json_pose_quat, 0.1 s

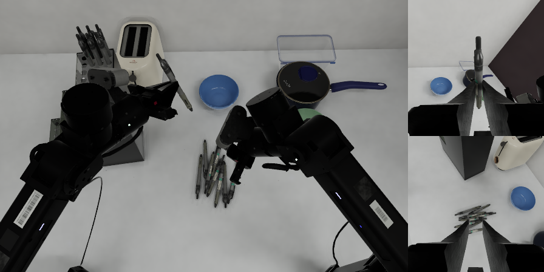R 290 -49 273, 33 51 -80, 89 -44 9, 21. L 348 64 411, 72 -66 -22, -49 -71 50, 10. Camera 0 0 902, 44 1 -90, 0 -100 -1
{"right": {"position": [0.290, -0.049, 0.273], "rotation": [0.130, -0.797, -0.513, -0.291], "gripper": 0.021}, "left": {"position": [0.348, 0.064, 0.411], "rotation": [0.373, 0.776, -0.076, 0.502], "gripper": 0.010}}

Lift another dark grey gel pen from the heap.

{"right": {"position": [0.294, -0.056, 0.247], "rotation": [0.104, -0.777, -0.564, -0.259], "gripper": 0.022}, "left": {"position": [0.362, 0.082, 0.429], "rotation": [0.339, 0.776, -0.121, 0.518], "gripper": 0.000}}
